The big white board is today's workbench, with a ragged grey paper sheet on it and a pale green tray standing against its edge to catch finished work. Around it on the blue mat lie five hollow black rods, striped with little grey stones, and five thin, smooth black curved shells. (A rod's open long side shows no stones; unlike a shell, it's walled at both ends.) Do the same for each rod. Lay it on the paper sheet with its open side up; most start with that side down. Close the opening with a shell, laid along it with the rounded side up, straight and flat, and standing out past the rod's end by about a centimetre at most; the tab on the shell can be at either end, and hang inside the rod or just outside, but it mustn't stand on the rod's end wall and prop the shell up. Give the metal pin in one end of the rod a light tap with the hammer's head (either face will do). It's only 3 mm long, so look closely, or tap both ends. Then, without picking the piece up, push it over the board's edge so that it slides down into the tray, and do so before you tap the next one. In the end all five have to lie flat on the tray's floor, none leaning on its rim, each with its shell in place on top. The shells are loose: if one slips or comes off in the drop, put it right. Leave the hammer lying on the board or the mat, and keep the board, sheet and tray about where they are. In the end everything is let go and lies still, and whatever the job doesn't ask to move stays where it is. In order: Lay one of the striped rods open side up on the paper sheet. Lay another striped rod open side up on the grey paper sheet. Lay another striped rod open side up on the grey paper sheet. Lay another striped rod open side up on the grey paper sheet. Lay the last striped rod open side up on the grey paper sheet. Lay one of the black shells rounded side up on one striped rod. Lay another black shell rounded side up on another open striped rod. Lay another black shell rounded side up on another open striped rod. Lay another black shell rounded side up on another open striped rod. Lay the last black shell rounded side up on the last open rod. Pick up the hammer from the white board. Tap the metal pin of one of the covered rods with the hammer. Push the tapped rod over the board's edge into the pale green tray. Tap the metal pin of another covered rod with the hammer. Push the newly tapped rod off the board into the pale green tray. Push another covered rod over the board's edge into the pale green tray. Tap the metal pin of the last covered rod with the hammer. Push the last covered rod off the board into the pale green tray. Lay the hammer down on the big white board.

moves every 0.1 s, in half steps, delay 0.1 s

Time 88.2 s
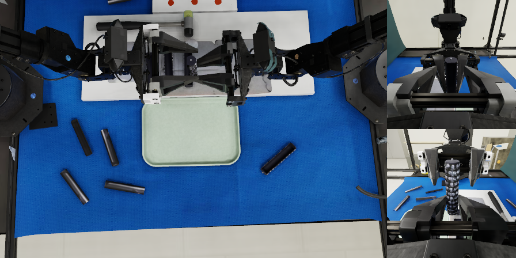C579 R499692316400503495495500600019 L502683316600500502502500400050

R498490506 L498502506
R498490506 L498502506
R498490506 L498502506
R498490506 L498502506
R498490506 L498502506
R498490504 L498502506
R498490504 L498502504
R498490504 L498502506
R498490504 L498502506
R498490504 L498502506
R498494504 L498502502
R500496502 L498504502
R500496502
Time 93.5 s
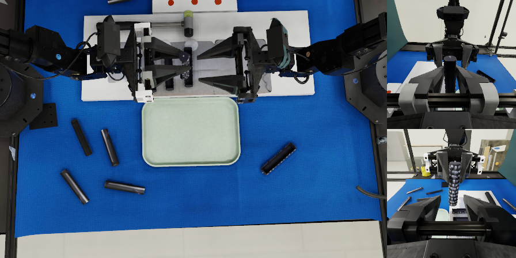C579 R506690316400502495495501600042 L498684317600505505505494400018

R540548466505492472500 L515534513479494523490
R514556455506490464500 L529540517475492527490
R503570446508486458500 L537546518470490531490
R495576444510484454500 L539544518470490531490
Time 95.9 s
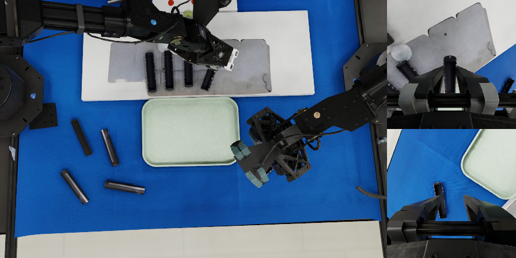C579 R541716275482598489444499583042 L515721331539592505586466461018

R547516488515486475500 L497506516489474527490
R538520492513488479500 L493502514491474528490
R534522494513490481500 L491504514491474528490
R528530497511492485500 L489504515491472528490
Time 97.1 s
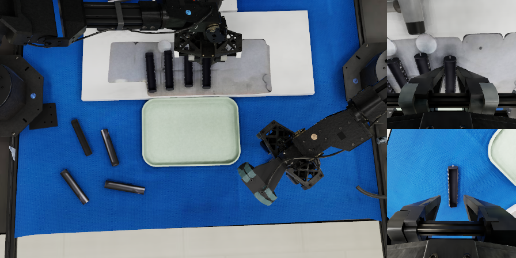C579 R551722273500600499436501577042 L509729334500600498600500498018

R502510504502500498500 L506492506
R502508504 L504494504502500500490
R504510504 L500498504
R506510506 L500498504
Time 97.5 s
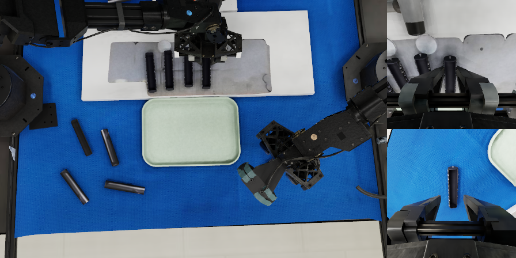C579 R550722273499600499436501577042 L509729334500600498600500499018

R506510504 L502498504
R506510506
R506510506
R506510506
R506510506
R506510504 L502498504
R506510506 L500496504
R506510506 L502496502
R506510506
R506510504 L502496504
R506510504
R506510504 L500498504
R506510506
R506510504
R508512506504500494500
R506510506
R506508504
R504510504
R504510504
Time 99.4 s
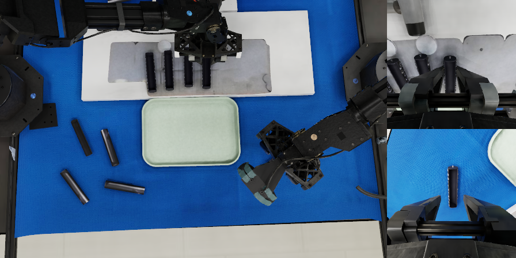C579 R551722273500600499436500577042 L509729335500600499600500499018

R504510504
R504510504
R504508504
R504508504
R504508504
R504520506 L500498500500500500516
R502534508 L500498500500502500516
R504542508504498496500 L502498498500500500512
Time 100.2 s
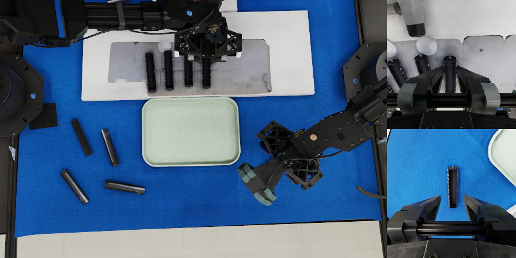C579 R550723273500600499436500577042 L509729335500600499600500498026

R508546510504498494500 L500498496
R507544512504498494500 L502498494
R510542510504498494500 L502498494
R510540510504500494500 L507476488498502496500
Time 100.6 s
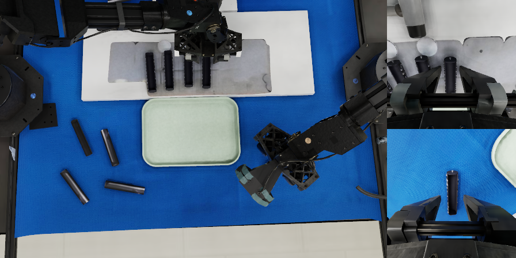C579 R550728272500600499436500577042 L509729335499600500600501499032

R510538510504498494500 L509454480
R511528513504498494500 L511454481498502494500
R510524510504500496500 L509448478498500494500
R510526510504500496500 L507448470498502494500
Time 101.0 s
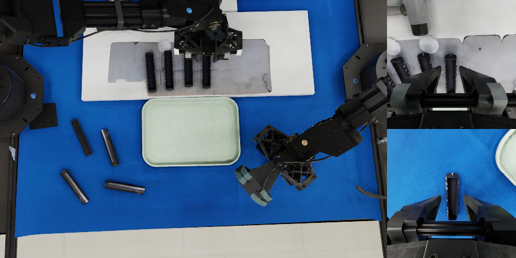C579 R550731273500600500436500577042 L509727335499600500600501499032

R512522511504498494500 L508448464
R510518510504500494500 L508454460498504496500
R512514511504500494500 L508460464
R510512508 L504470466
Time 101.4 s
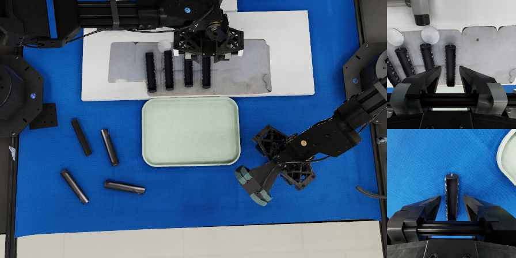C579 R550733273500600500435500576042 L509721332499600499600501499032

R508510504502500496500 L501474470
R506506502 L498478468498502498500
R506506502 L495484470
R506506502 L493488472
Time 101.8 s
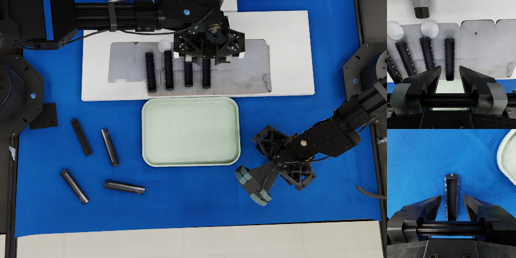C579 R550733273500600500435500576042 L509719330500600500600500499032

R504506502 L495490478
R504506500 L497494486
R504506502 L499500488496500500500
R506506502 L498502490
R506506502 L499500488
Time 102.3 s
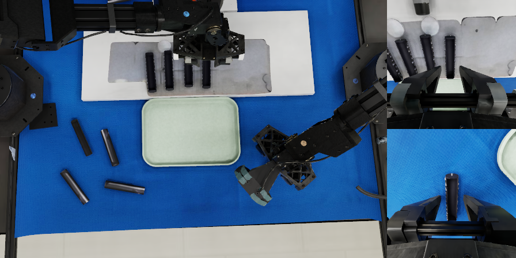C579 R550733273500600500435500576042 L509719329500600499600500499032

R506506502 L499500488
R506506502 L498500490
R504506500 L498500490
R506506502 L498500490
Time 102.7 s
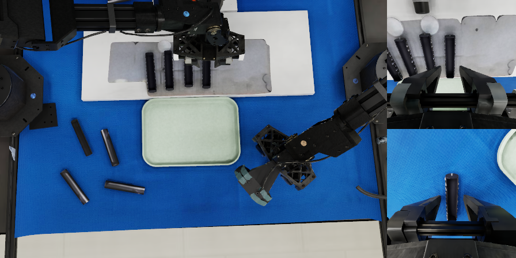C579 R550733273500600500435500576042 L509719329500600498600500499032

R506506502 L496502494
R504506500 L498500496
R504506502
R504506502 L498498494
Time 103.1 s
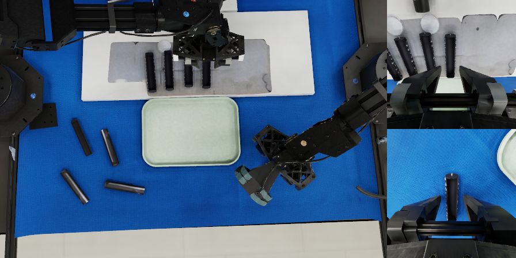C579 R550733273500600500435500576042 L509719328500600498600500499032

R506506502 L498498496
R506506502 L498500494
R506506502
R504506502 L498498496
R504506502 L500496496
R504506502 L500498498
R504506502 L500498498
R506506502 L500498498
R506506502 L502496498
R504506502 L502496498
R504506502 L500496496
R506506502 L500498498
R504506502 L502496498
R504506500 L502496498
R504506500 L502496498
R506506502 L502496498
R506504504500500498500 L500496498
R508502504 L500498498
R510504508 L502496498
R514508511
R514508511
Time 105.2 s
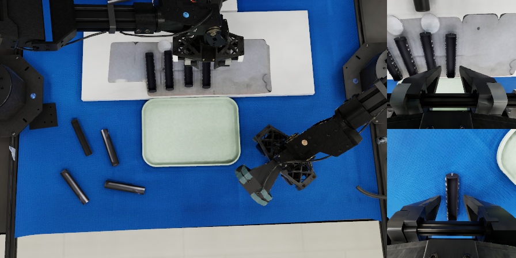C579 R550733273499600500436500577042 L509719328500600498600500499032

R510508508 L502496498
R506506504
R506506502
R506506504 L502496500
R506506504
R508508504
R506506502
R506506504
R506508504
R506508504
R506506502
R506506504
R506506504
R506506504
R506506504
R506506504
R506508504
R508508506
R506506504
R506508504
R506506504
R506506504
R506506504
R506506504
R506506504
R506508504
R506506504
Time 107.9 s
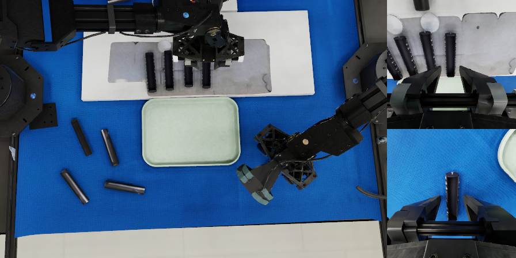C579 R551733273499600499436500577042 L509719328500600498600500499032

R506508506
R510512508504500494500
R511514513504500492500
R513516517506498492500
R511514515506500492500
R511514513504500494500
R508508506
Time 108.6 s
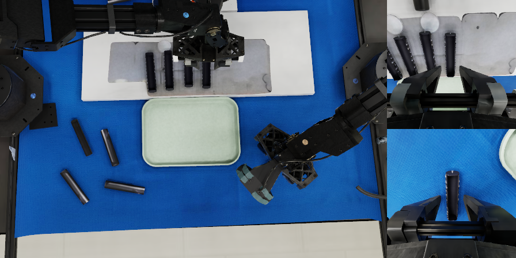C579 R551733274500600500436500577042 L509719328500600498600500499032

R502504498500500498500
R502504498
R504504502
R502504502
R502504502
hold
R504504502
R504504502
R504504502
R504504502
R504504502
R502504502
R504504502
R502504502
R502504502
R502504502
R502504502
R502504502
R502504502
R502504502
R502504502
R502504502
R502504502
R502504502
R502504502
R502504502
R502504502500500498468 L491490484502516500510
R502504502500500500468 L482482467502532498510
R502504502500500500480 L470482455502540498506
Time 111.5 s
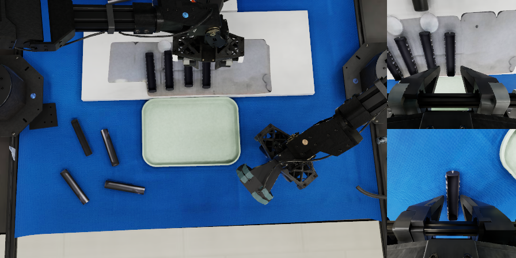C579 R551733273500600500436500577024 L508717327501600498600499494039

R504504502502498498492 L466486450500544500500
R506504504502500498492 L460494454500544502500
R504504504502500498492 L460496458500542502500
R504504502 L458498458500542502500
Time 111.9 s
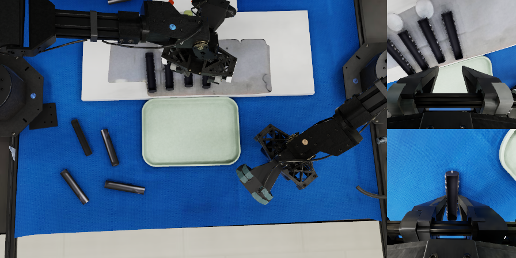C579 R551733273500600500436500577019 L503714319502600499594498467042

R504504504 L456500458500544502500
R504504504 L454502458502544502500
R504504504 L454504460502542504500
R496480504502504498490 L454504462500542504500
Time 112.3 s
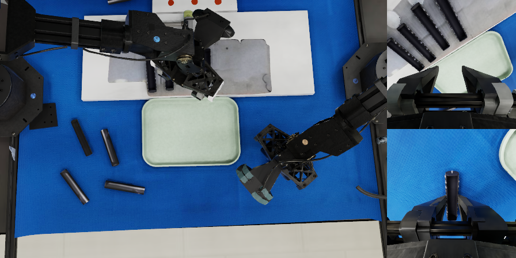C579 R551733273500600500436500577019 L497712312502600499582498443042

R490460506500506500490 L452504464500544504500
R479440513500520500490 L450506466500544502500
R473434523502532498490 L450506466500544502500
R469446529502540498490 L448510465502542504500
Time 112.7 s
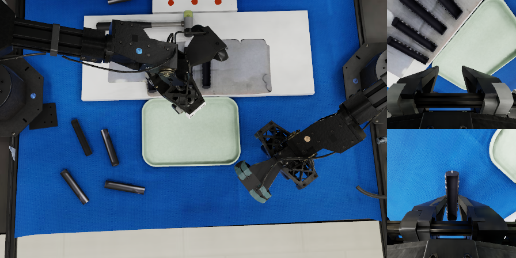C579 R549726274500600500442500581019 L489711306501600499564498423042

R468458531502542496490 L450512468502542504500
R470474535504542494490 L445514469502544504500
R470482535506542494490 L445514471500544504500
R472490535506542494490 L445514475500544504500
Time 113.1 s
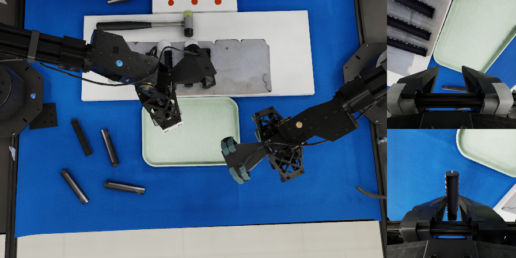C579 R544719279502600501464500593019 L481710301501600500540499409042

R472492535504542494490 L443516475500544504500
R474494537504542494490 L443518477502542504500
R472496539504544496490 L441520477502542504500
R474496539504544496490 L443520479502544504500
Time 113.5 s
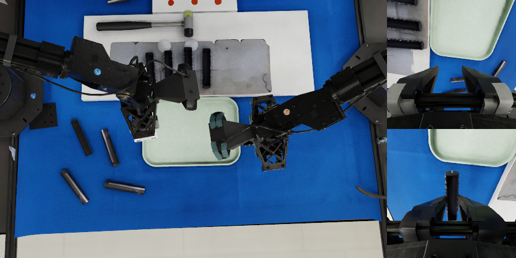C579 R540717284504600502487498599019 L474710297502600500517499402042

R474498539504542494490 L441522481502544506500
R476500541506542494490 L441522483502542506500
R474500541504542494490 L439524485502542506500
R476502541504542494490 L439526487502544506500
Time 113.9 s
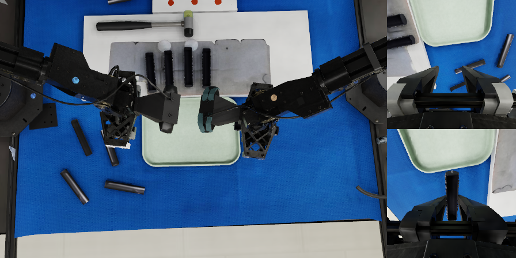C579 R535715290507600503517496598019 L464711294502600500487500401042

R476502541504542496490 L440528489502544506500
R478504541506542496490 L440530489502542506500
R478504543506542496490 L438530491502542506500
R480506545506542494490 L438530493502544506500
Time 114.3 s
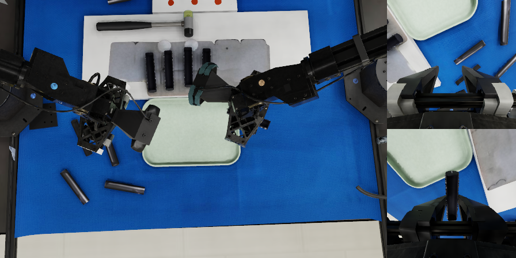C579 R531715297509600503543494590019 L455712292502600500460501408042

R482504545504542494490 L438532495502544506500
R482506547504542494490 L438534497502542506500
R482506545504542494490 L438536497502542506500
R484508547506542494490 L438538499502540508500
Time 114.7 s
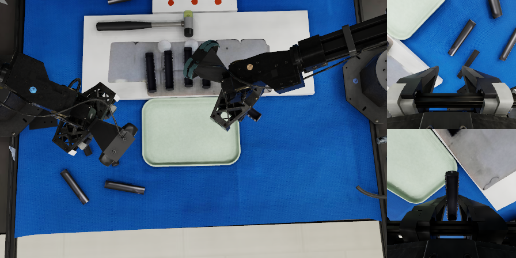C579 R528715304511599503565491576019 L446715291503600500437502422042

R486508547506542494490 L440538501502540508500
R486508547506542494490 L444536503504536508500
R486508549506542494490 L448536503504532508500
R488510549506542494490 L452534504504528508500
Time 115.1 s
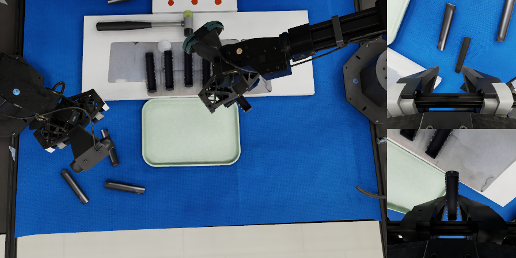C579 R525715311514599502582487556019 L438718291503600500420503440042

R490512550506542494490 L456534506502526508500
R491516552506542494490 L460536506502522508500
R491516552506542494490 L464534504502518508500
R493520552506542494490 L468536504504512510500
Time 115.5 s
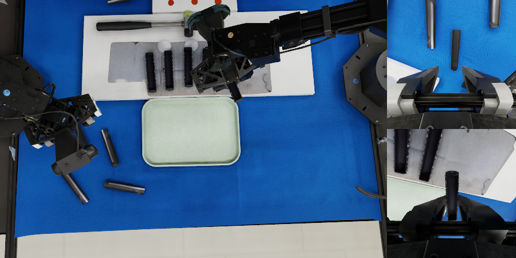C579 R522717319516599501594485532019 L433721291503600500412503453042

R489520552506540496490 L468538506505508512500
R494524546506534496490 L474534505503506512500
R496526542504530496490 L480526505504504510500
R502532532504524494490 L486518503502498508500
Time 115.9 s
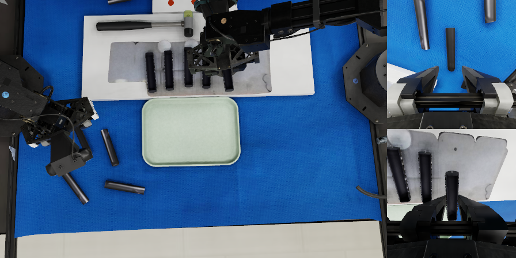C579 R521720326518598500598482509019 L431723291502600501409503458042

R507530524502518494490 L488514503500494506500
R509526518502512494490 L490512502500494506500
R509526512502510494490 L488514503500496508500
R510526510502508494490 L488518503502498508500
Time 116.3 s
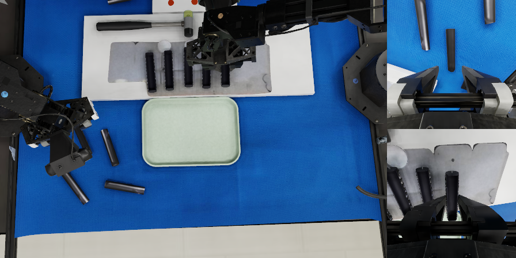C579 R521724330518598499598482498019 L431723291503600500410503458042

R512524509500506494490 L488518505502496508500
R512522509 L488518505502498508500
R514524509500502494490 L488518505502498508500
R512520507 L488518507504496508500
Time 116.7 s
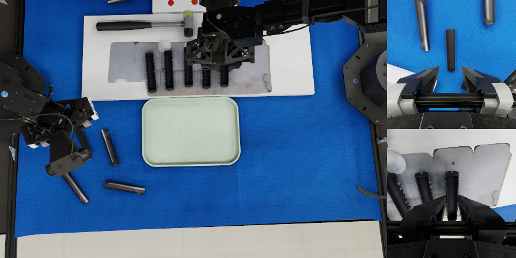C579 R520726330519598499598481496019 L431723290503600499410503457042

R512514505 L488518507504496508500
R508508500 L488518505502498508500
R506508496500500496490 L488518505502498508500
R504506498 L486518505502498508500
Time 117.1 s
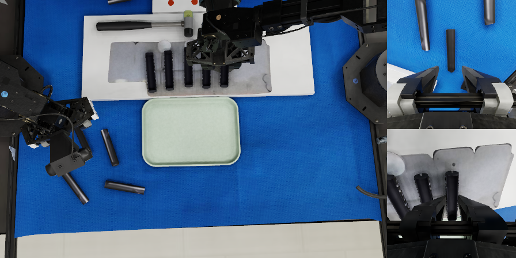C579 R521727330519598499598481495019 L431723290503600499410503457042

R504504500 L488516505502498508500
R506506500 L488516505502498508500
R506506500 L486518507504498510500
R506504500 L486518507504498510500
R504504500 L488518505504498508500
L490516506502498508500
L488518505502498508500
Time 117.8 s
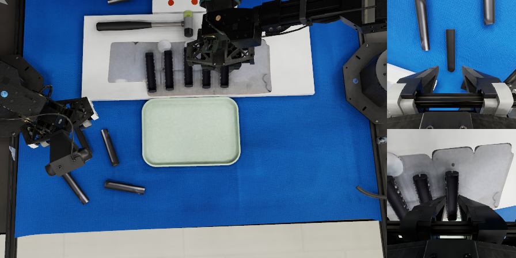C579 R521728331520598499598480495019 L431723291503600499410503457042

L488518505502498508500
L488518505504498508500
L490518506504498508500
L488518505502498508500
L488518505502496508500
L488518505502496508500
L486518505502498508500
L488518505502498508500
L488518505504498508500
L486518507504498510500
L486518507504498510500
L488518505502496508500
L488518505502498508500
L488518505502498508500
L486518505504498508500
L486518505504498508500
L488518505502498508500
R500500498500500500515 L483530511502498510500
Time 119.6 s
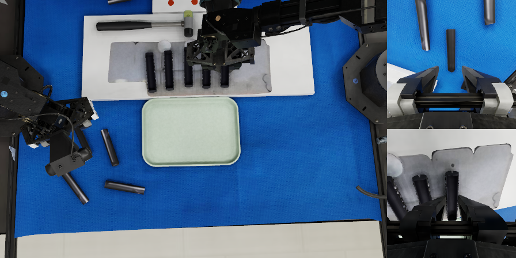C579 R521728331520598499598480495019 L431722291504600500410503457042

R500500498500500500515 L479542519503498512500
R500500498500500500511 L477552525503496514500
L475556525503496514500
L475554521503496514500
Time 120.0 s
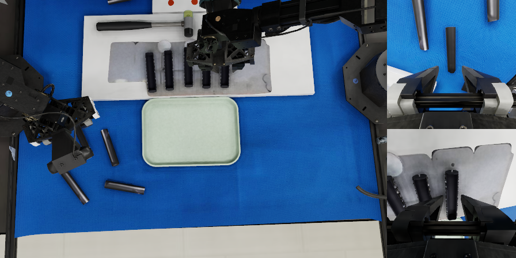C579 R521728330520598499598480495032 L431725292503600500409502458042

L473552519503496512500
R498482500 L473548517503496512500
R494464498500502504500 L477544515504496510500
R490454496 L477540513504496510500
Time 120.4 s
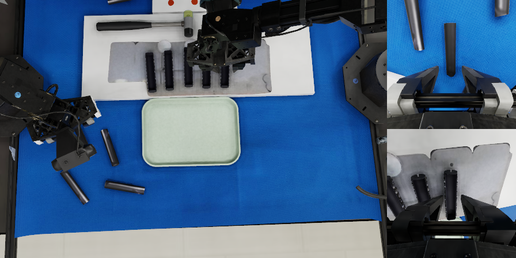C579 R522727330521598499598479495032 L430732294501600500410501457042

R486444493500500508500 L477536511504498510500
R488448489 L477530511504498510500
R488454489 L477522511502498510500
R488464493 L477520511502496510500
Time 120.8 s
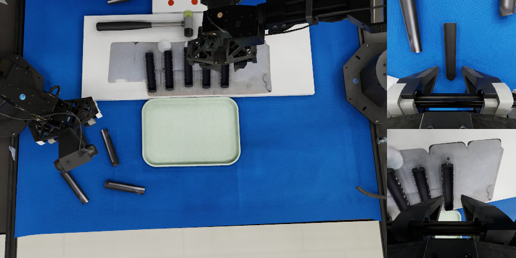C579 R522722329521598499598479495032 L430734294500600500410501457042

R490466492 L486516505502496506500
R491464488 L490510502502498504500
R490470490 L492510502
R488476493 L490512504
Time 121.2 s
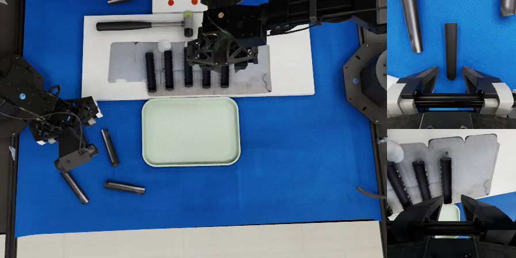C579 R522718327521598499598479495032 L430734294501600500410501456042

R492486502500500504500 L488512503502498506500
R494494504502500502500 L488512503502498506500
R494498504 L488514503502498506500
R496496506 L488514503502498506500
R496496504 L486514503502498506500
R496496504 L486514503502498508500
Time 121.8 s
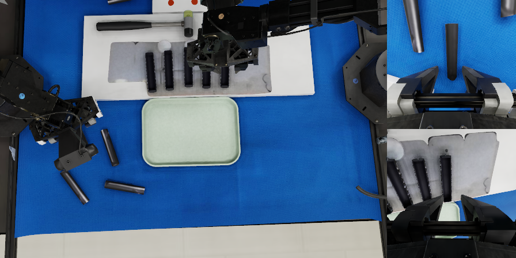C579 R522718326521598499598479495032 L430734294502600500410502456042

R496496504 L486514503502498508500
R496496504 L486514503502498508500
R496496504 L484516505502498508500
R496496502 L486514503502498508500
R496496502 L486514503502498506500
R496496504 L486514503502498508500
R496496502 L486514503502498508500
R496496504 L486514503502498508500
R496496504 L486514503502498508500
R496496502 L486514503502498508500
R496496502 L486514503502498508500
R496496502 L486514503502498506500
R496498502 L486514505502498506500
R496496502 L486514503502498508500
R496496502 L484516505502498508500
R498496502 L484516505502498508500
R496496502 L484516505502498508500
R498496502 L484516505504498508500
R498496502 L486516505502498508500
R498496502 L484516503502500508500
R496496502 L484516505502498508500
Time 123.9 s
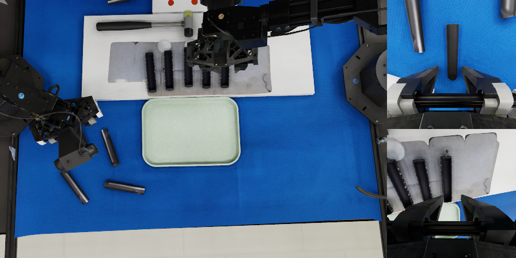C579 R521718327521598499598479495032 L430734294502600500410502456042

R496496502 L484516505502498508500
L484516505502498508500
L484516505504498508500
L484516505504498508500
L480520509504500510500
L475524513503500512500
L475522513503500512500
L473522513503498512500
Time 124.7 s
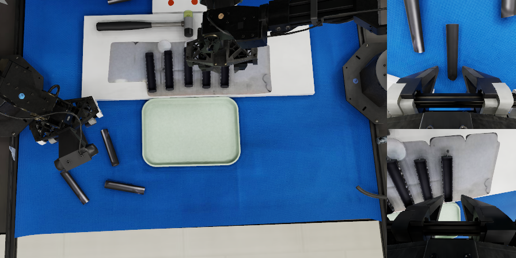C579 R521718327520598499598480495032 L430734294502600500410502456042

L469524515503496514500
L471524513503498512500
L473522511503498512500
L482516507502496508500
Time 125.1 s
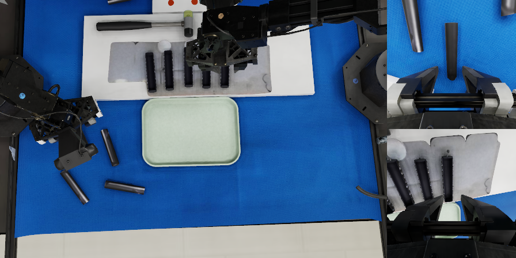C579 R521718327520598499598480495032 L430734294502600500410501456042

L488512501502496506500
L486512501502496506500
L486514503502498508500
L486514503502500508500
L486514503502498508500
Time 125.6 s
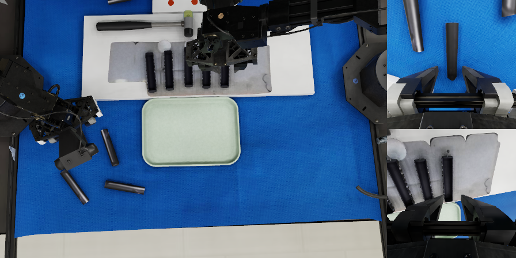C579 R521718327520598499598480495032 L430734294502600500410502455042

L486514503502498506500
L486514503502498506500
L486514503502498508500
L484514503502498508500
L486514503502500508500
L484514503502500508500
L484514503502498508500
L484514505502498508500
L486514503502498508500
L484514505502498508500
L486514505502500508500
L486514505502498508500
L486514505502498508500
L486514503502498506500
L484516503502498508500
L486516505502498508500
L484514505502498508500
L486514505502498508500
L484514505502498508500
L484516505502498508500
L486516505502498508500
L480520509504498510500
L475524513505498512500
L475524513505496512500
